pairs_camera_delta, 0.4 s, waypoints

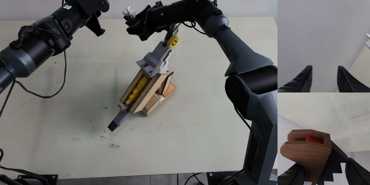R -14 -221 661, -79 2 61, -35 81 -48, 50. L -127 -264 552, 23 -69 69, 51 69 52, 35. Camera 717, 2 -44 -90

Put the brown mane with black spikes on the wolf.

R: position x=-6 y=+0 z=-8 rotation rx=+1.1 ry=-0.9 rz=-0.9 grip=-41 | L: position x=+18 y=+2 z=+12 rotation rx=+5.7 ry=-9.6 rz=+16.9 grip=+1
